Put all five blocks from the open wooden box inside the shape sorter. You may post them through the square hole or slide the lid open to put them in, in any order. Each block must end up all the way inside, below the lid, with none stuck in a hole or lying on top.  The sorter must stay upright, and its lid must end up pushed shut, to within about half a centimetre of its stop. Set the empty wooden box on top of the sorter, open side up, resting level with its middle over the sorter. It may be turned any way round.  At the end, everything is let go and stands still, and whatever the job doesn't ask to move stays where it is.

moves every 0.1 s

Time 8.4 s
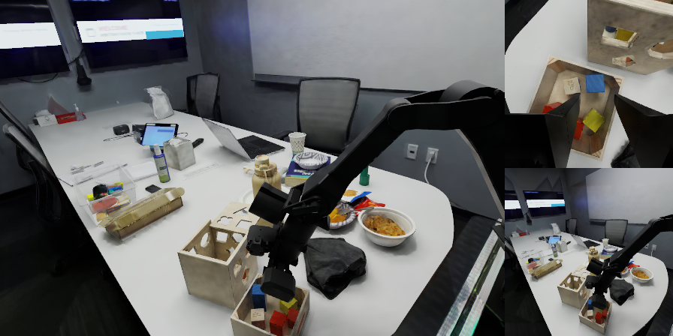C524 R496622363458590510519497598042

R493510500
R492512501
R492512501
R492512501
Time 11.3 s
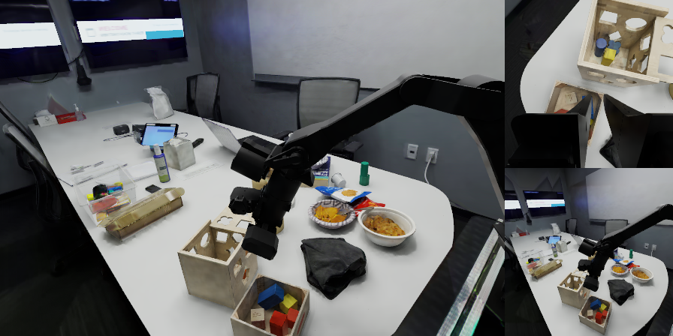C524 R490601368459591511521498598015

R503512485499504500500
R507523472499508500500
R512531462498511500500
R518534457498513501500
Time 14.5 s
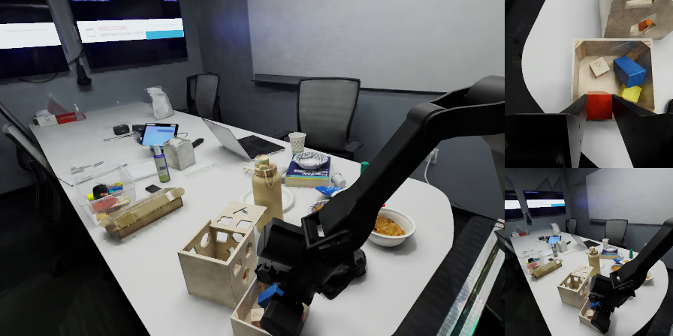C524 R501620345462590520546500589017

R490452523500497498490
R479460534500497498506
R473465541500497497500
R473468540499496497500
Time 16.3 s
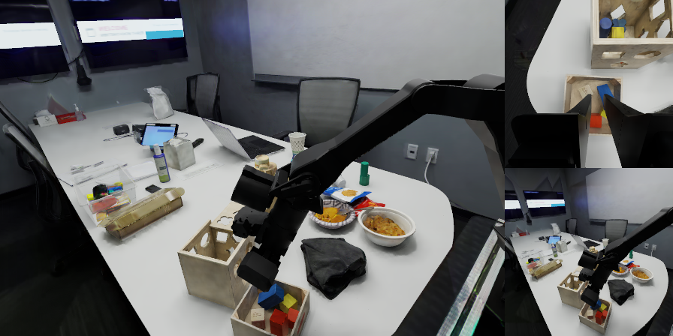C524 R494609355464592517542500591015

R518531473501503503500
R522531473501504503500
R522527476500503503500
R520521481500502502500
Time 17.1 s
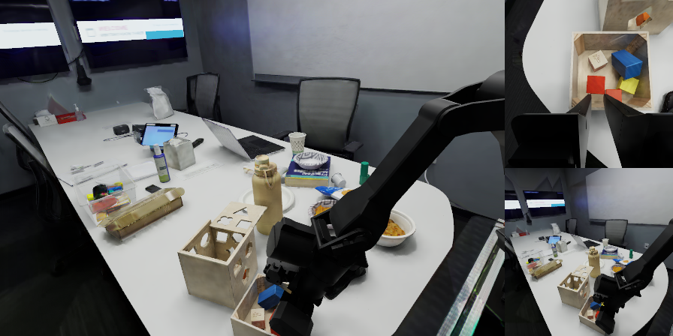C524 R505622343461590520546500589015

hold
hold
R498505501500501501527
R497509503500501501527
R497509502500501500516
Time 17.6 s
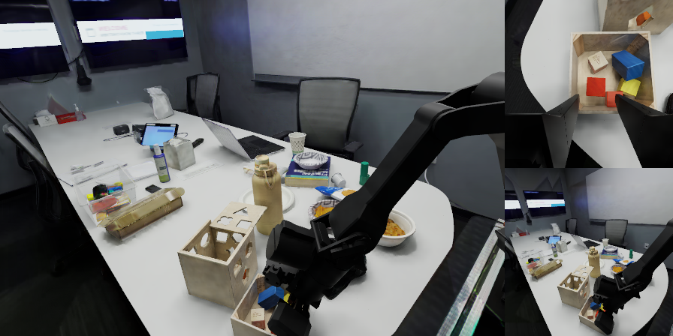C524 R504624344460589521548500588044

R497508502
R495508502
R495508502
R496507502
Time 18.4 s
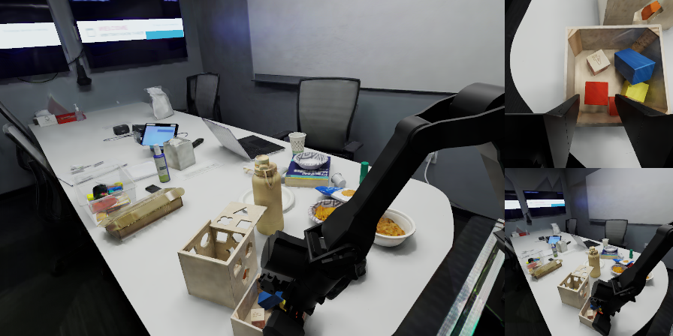C524 R502629345461589521548500588043

R496503501
R497504501
R498504501
R498504501
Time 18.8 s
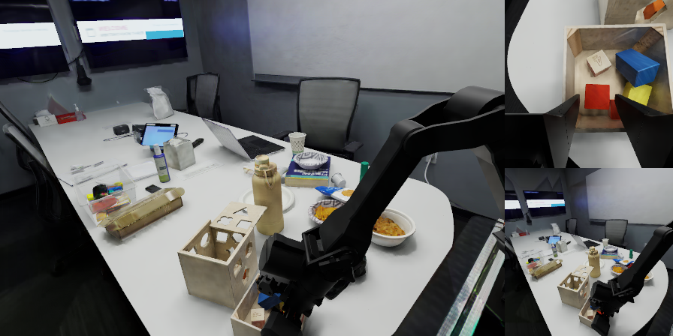C524 R501631345461590521548500588043

R497504501
R498504501
R498504501
R498503500
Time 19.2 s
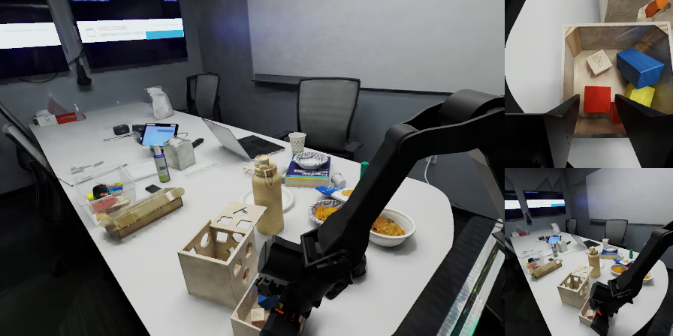C524 R500632346461590521548500588043

R498502500500500500492
R497502501500500500492
R498502501
R498501500500500501478
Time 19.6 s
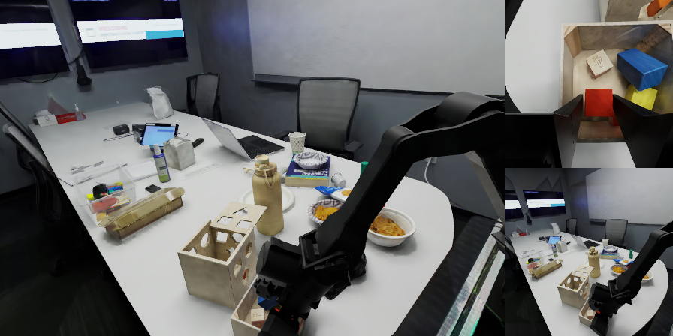C524 R500633346461589521548500587031

R499501500500500501476
R500501500500499500486
R500501500500499499488
R500501499500500500488
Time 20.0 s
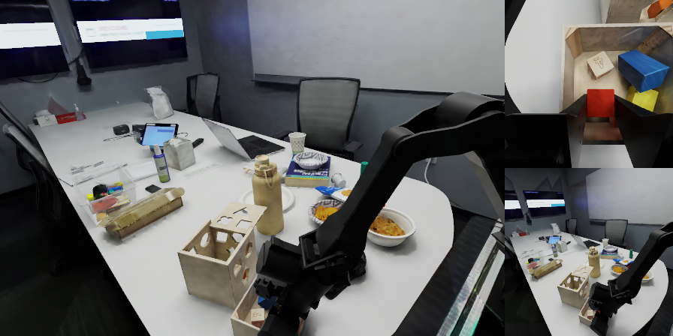C524 R499633346460589521548501588025

R500501500500500500488
hold
hold
hold
R504486497
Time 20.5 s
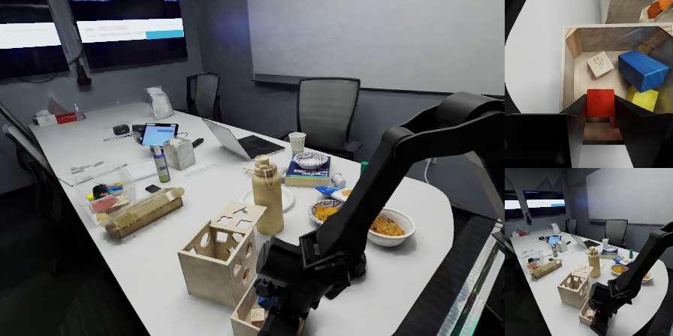C524 R500633346460589521548500588025

R507472496
R506456501500499499490
R502447507500498498490
R489451522500497497490
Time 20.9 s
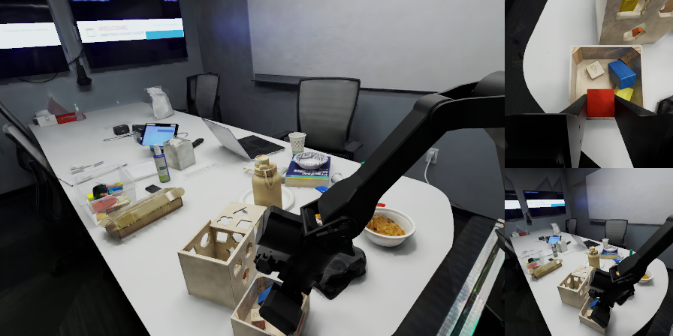C524 R501619346462590520547500588025

R478460534499496497490
R473465540500496498490
R473467540500496498490
R472467539500496498490
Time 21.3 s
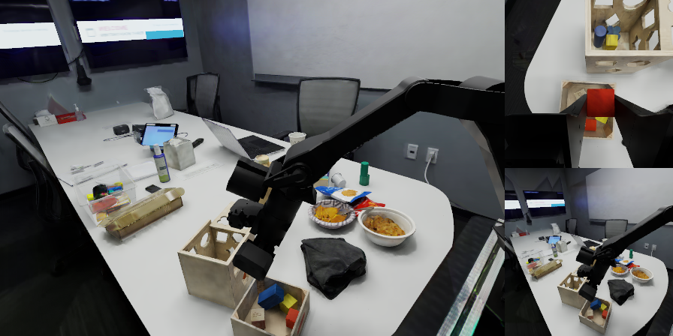C524 R490603363465592517541499591025

R473468540500497497490
R478473532499498498490
R482478524500498499490
R491489512
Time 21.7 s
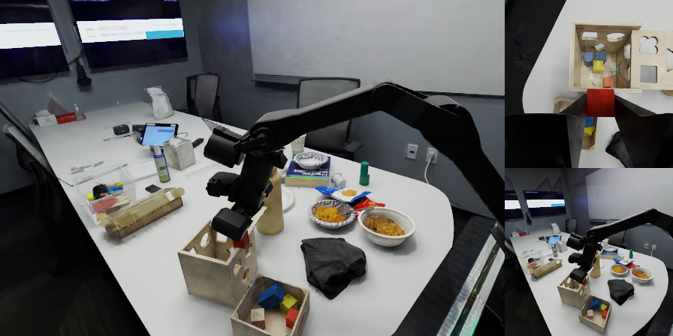C524 R481594374467593515539499592025

R497496504
hold
hold
R500498501
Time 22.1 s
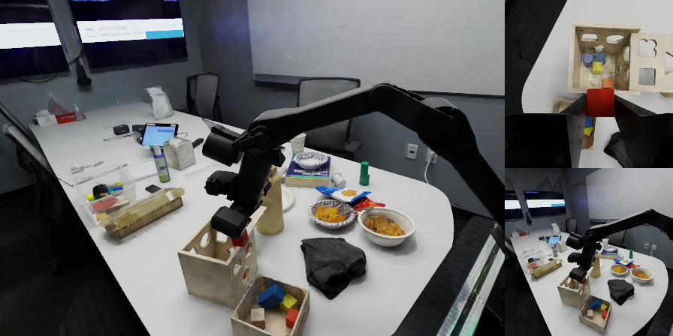C524 R481594375467593515538498593025

R500498501
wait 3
R495502502
R490504505
R487505507
R487506506
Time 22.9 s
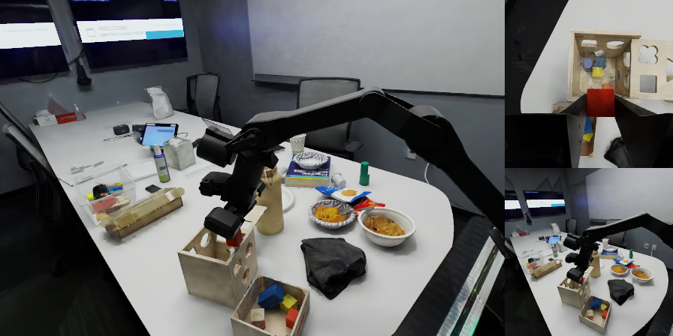C524 R477595376467593515538498592025

R488505506
R488506506
R491504505
R494507502
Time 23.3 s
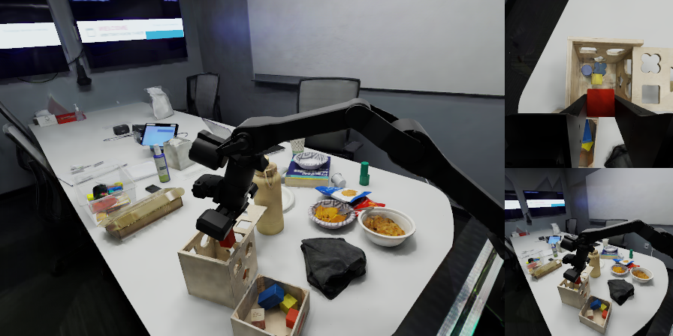C524 R473598379467593516538498592025

R497512501
R497516501
R497516501
R497516501
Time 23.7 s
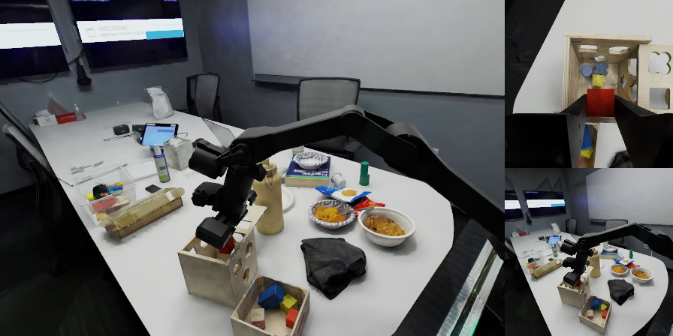C524 R472603379467593516539498592025

R497515501
R498515501
R497515501
R498511501
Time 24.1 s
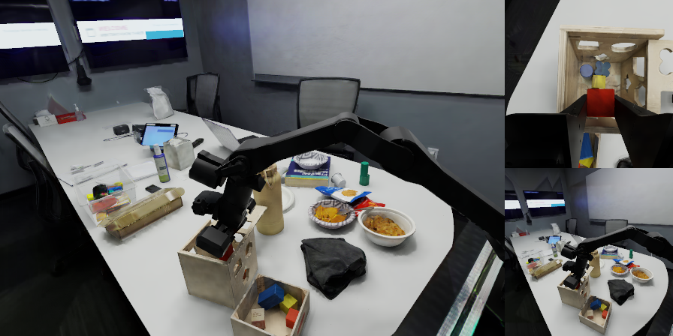C524 R471609379467593515538498592025

R498510501
R498512501
R498516502
R498516502
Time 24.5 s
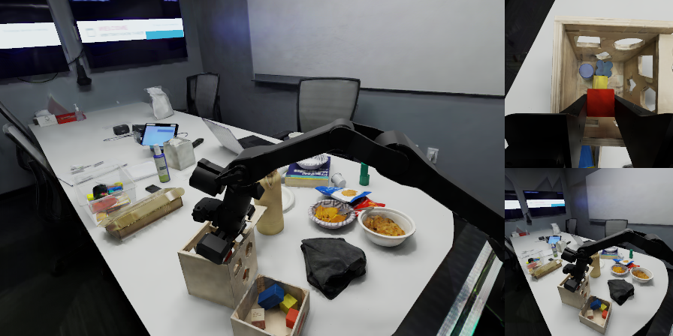C524 R470613380467593515538498592025

R498515501
R499508501500500500514
R500502500500500500514
R500499500500500500511
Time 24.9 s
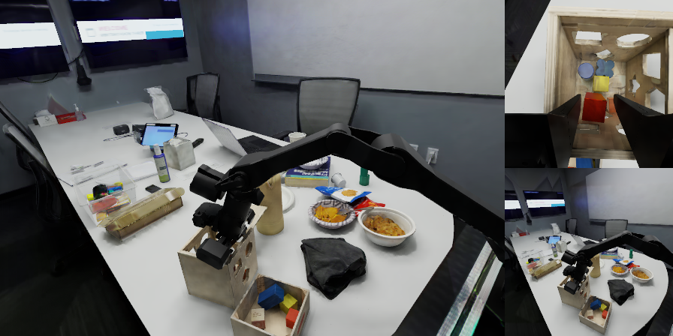C524 R469616380467593515538498592039

hold
R502491499
R504482498
R509469496
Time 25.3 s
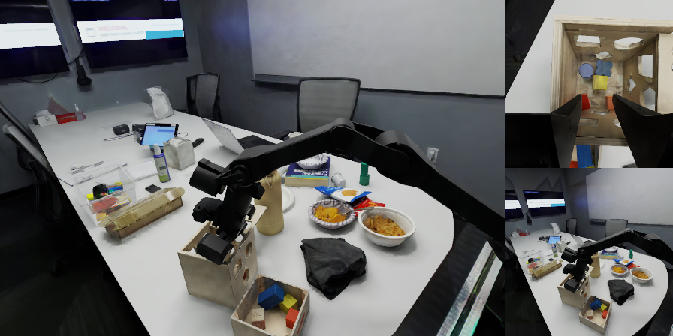C524 R470611380467593515538498592038

R513462494
R522466488
R527472483
R525483485
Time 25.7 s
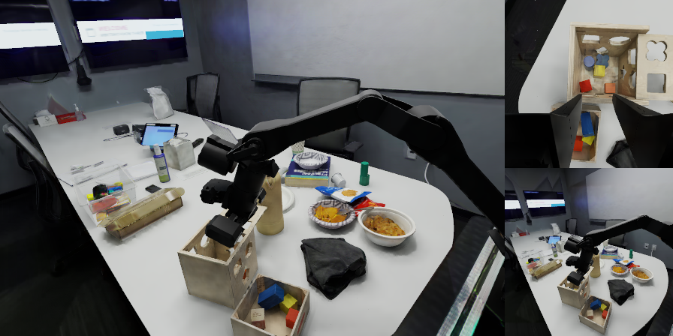C524 R478598374466593515538499593038

R519486488
R510493494
R504499498
hold
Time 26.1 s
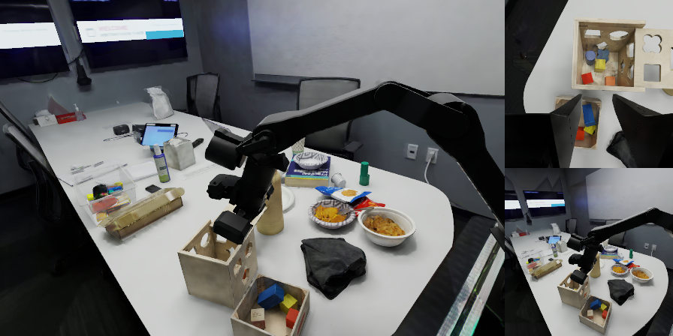C524 R482595372466593515538499592038

hold
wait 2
R501504498500499499500
R505515495501497498500
R510529491501494496500
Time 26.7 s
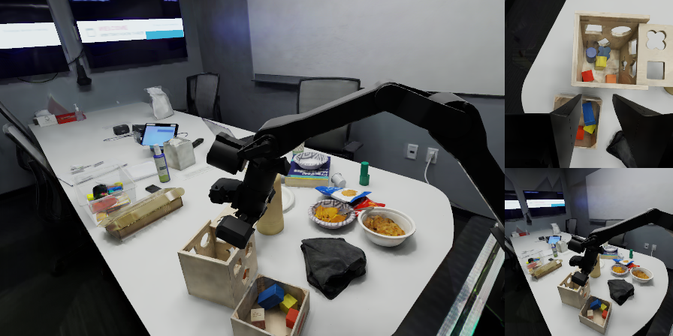C524 R484599371468593515536498593038

R517541487502492494500
R522546484503491494500
R526546483503491494500
R528542484503491494500
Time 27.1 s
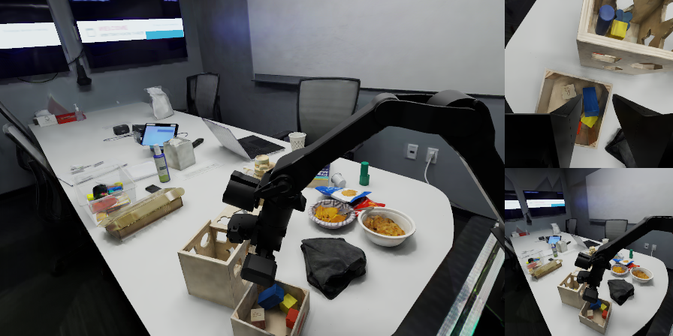C524 R492615365473595514525493597038

R525532487503493496500
R517520492502496497500
R506507497
hold
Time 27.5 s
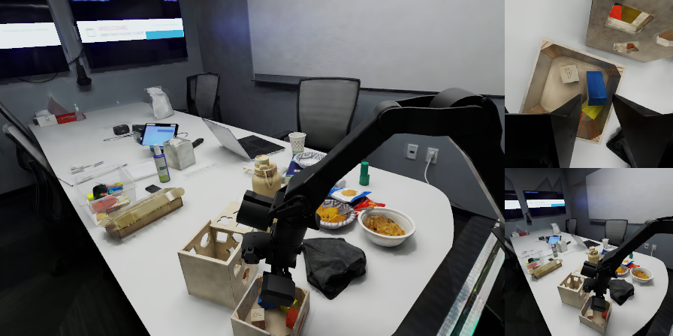C524 R499623362476596515518489598038

hold
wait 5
R499505501500500500506
R500509501499500499506
R500511501
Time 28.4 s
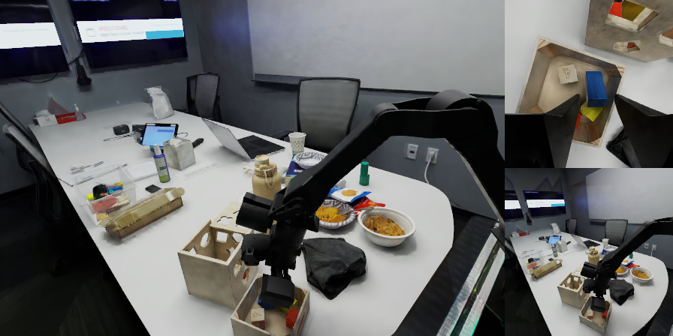C524 R499625362476596515518489598043

R499510501500500498500
R499510501
R499508500500500498500
R500507500
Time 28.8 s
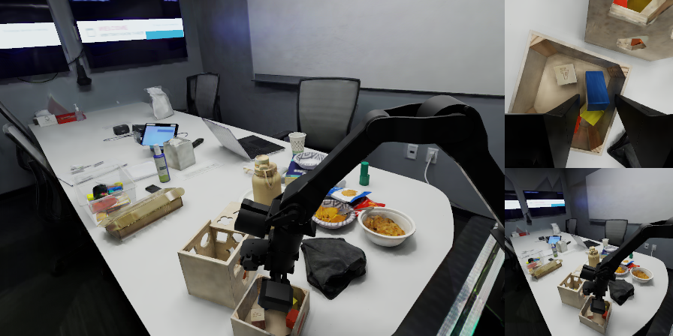C524 R498628362478597515518489598043

R499504500
R499504500
R499505501
R499506501
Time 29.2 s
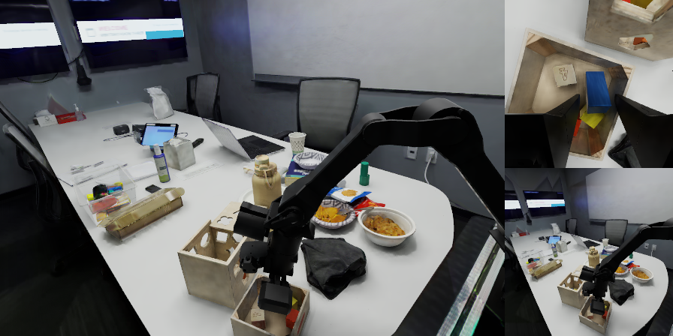C524 R498630363479597515518489598043

R499506501
R499504500
R499505500
R499505501
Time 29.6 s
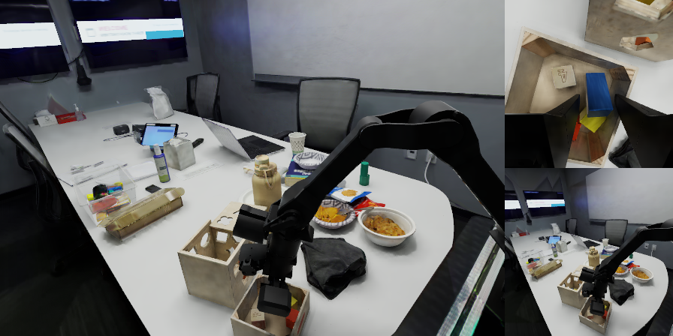C524 R498631363479597515518489598043

R499506501
R499505501
R500505500
R501507500499500499492
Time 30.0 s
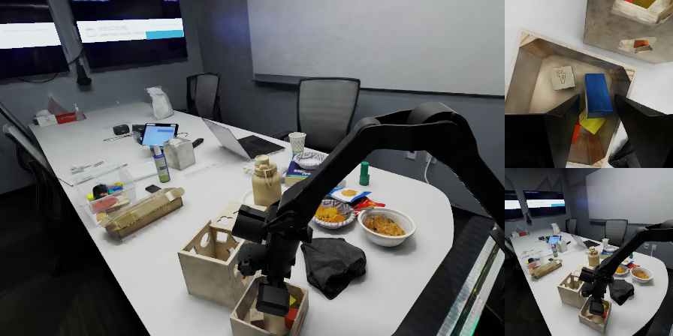C524 R497632364478596516518488598041

R501508500499500499492
R501507500
R502507496499500499479
R500500500500500500500
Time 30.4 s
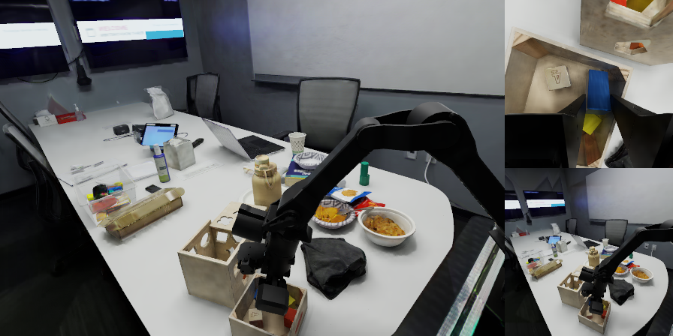C524 R496631365477596517518487598027

R500500500500500500508
R502503500500500499510
R503503499499500499509
R502503499
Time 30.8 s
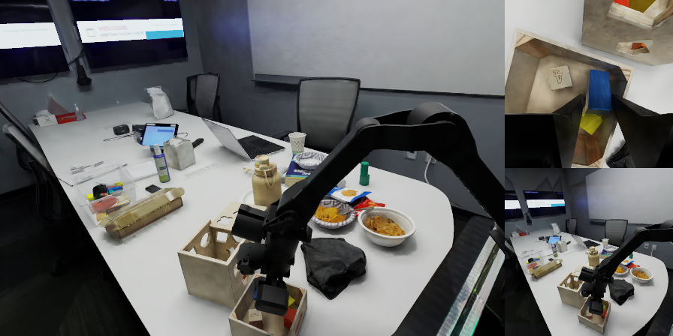C524 R496631364477596516518488598035

R503503500
R502502499
R502503499
R501503498500504500500
R499502497501508502500
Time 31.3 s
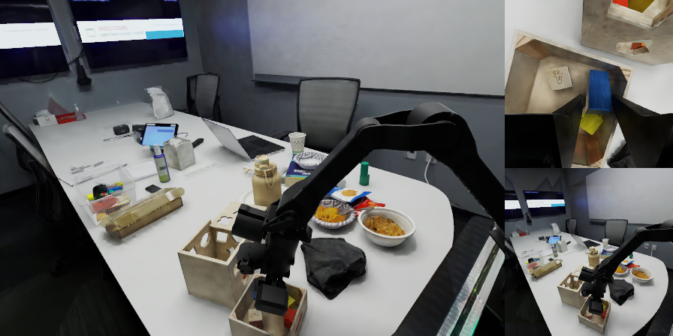C524 R496631364477596517521487597035

R499502496500509503500
R499502495500508503500
R500502495500505501500
R500504497500504501500
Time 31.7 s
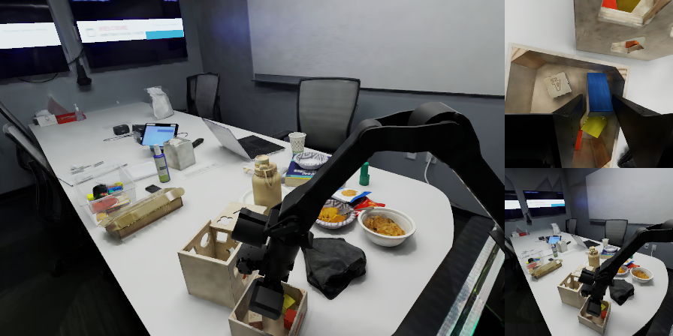C524 R496631364476595522531486594036

R499505498499503501500
R499506498499504501500
R499507498500504501500
R499508498500504501500
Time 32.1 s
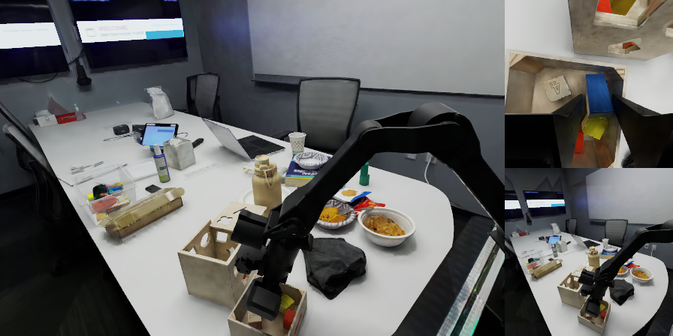C524 R495631364475594524536486592036

R500509498499503501500
R500500500500500500500
R500500500500500500500
R500502499
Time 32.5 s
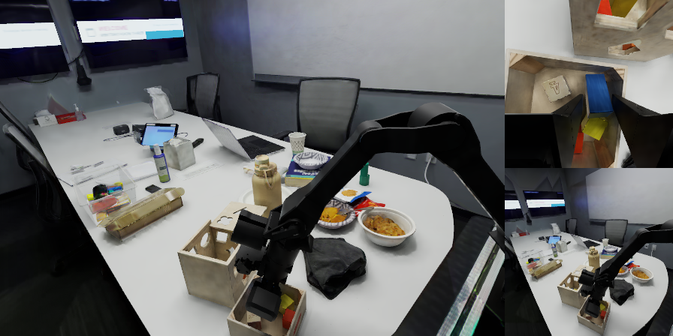C524 R494631364474593525536486592036

hold
R501501498
R502500498
R501500499
R501501498
R502497498
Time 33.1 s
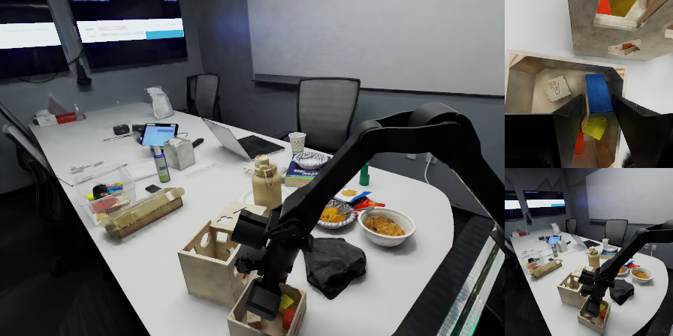C524 R495631364474594524536486592036

R504494498
R503496497499502500500
R499497497498505502500
R497499496498505502500
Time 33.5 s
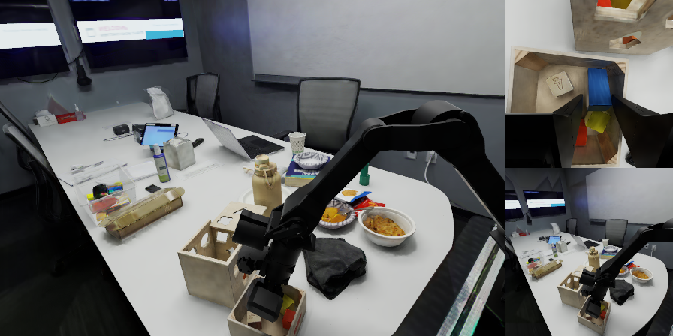C524 R496631362475594523540488591036

R496499496499505502500
R496499496499504502500
R496499496499504501500
R496499497499503501500
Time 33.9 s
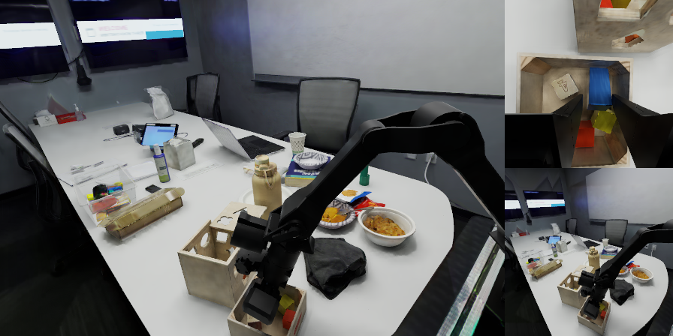C524 R495631361475594523545490589036

R497498499
hold
hold
hold
R499501501
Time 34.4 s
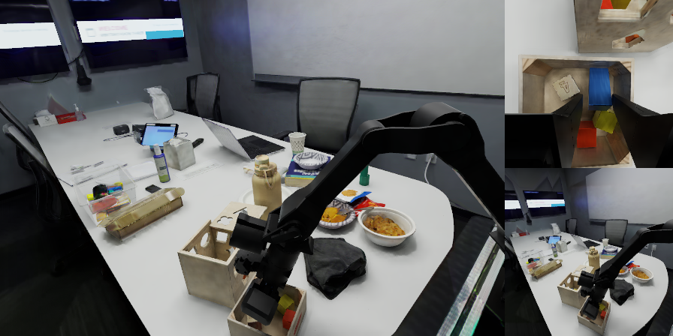C524 R495631361475594523546490588036

R498503502500501501500
R499504503
R499503503
R499502503501501501500
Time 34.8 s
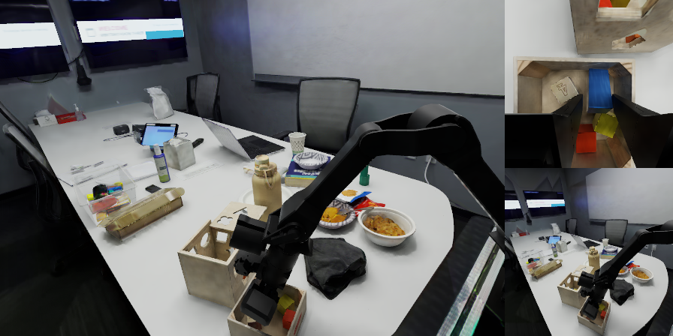C524 R494632361475594523546491588036

R499504502
R499504502
R499504502
R499504502
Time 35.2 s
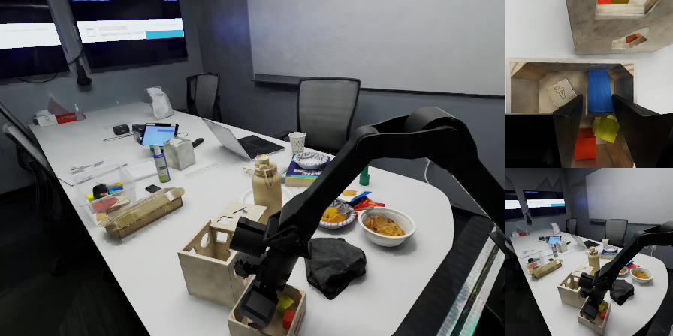C524 R494634362474594524547490588036

R498503501
R499504501
R499502501500500500476
R499502501500500500476
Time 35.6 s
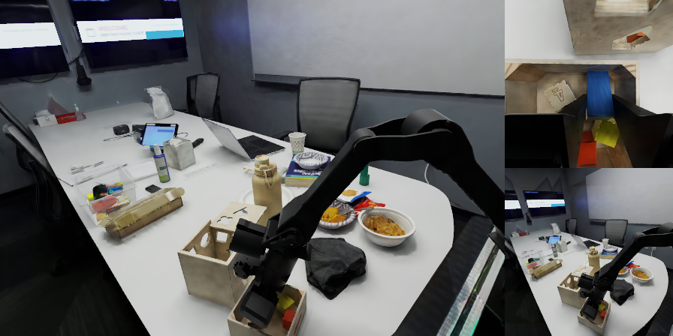C524 R493635362474594524547490588026

R499501500500500500485
R500500500500500500487
R500500500500500500487
R501501500500500500487
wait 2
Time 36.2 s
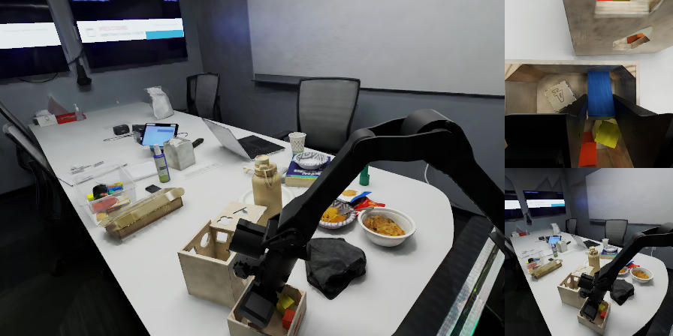C524 R493635362474594524547491588025

R505486496
R510472492
R514456489
R516447488
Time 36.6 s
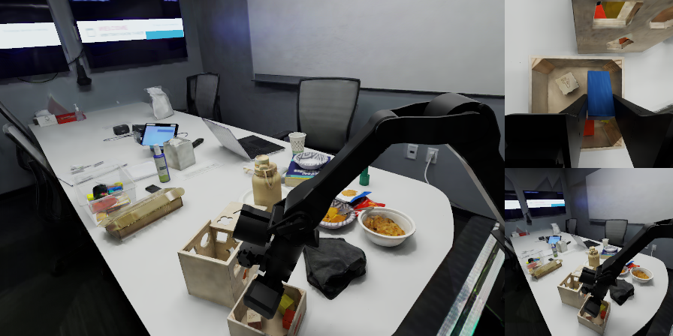C524 R497623359474594524547491588025

R504445501501502502490
R491447516503504504490
R479453530504506507490
R473460536505507509490
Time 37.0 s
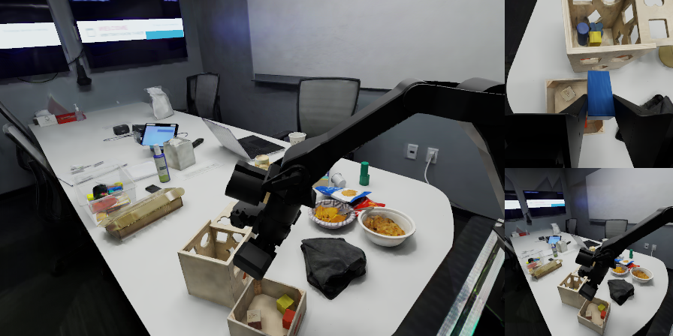C524 R494605364471592528551490585025

R475470532505506508490
R480476526504505506490
R490488512502503503490
R496495504
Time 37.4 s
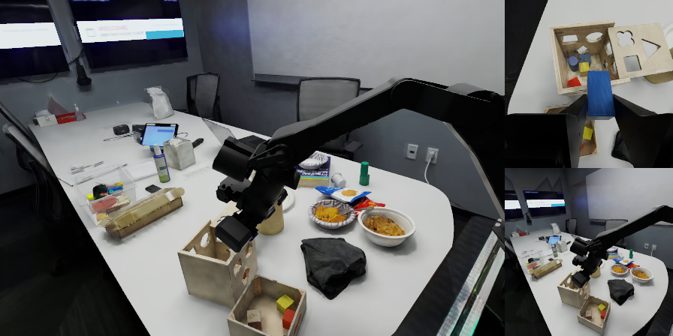C524 R486596375466587535558490581025

hold
hold
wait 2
R496499505
R493499510
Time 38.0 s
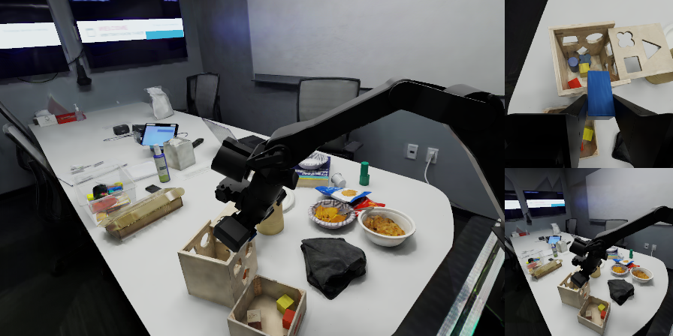C524 R484596376466587535558491581025

R491499512
R491499511
R491499511
R490498512
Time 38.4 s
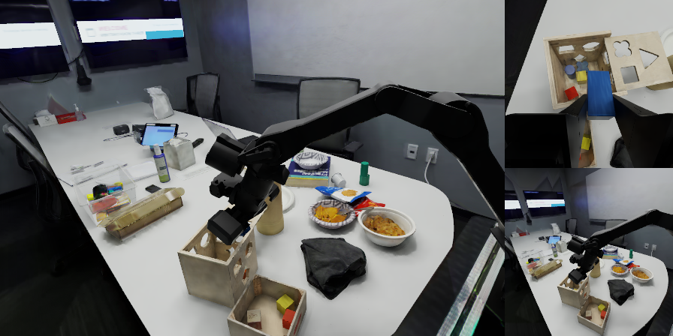C524 R481596381466587535558491581025

R490499511
R491499512
R495499507
R496505504
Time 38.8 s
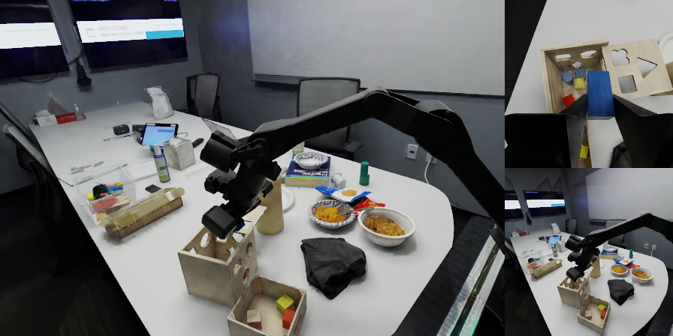C524 R478596384466587535559491581025

R496511504
R495514505
R495513505
R495513505
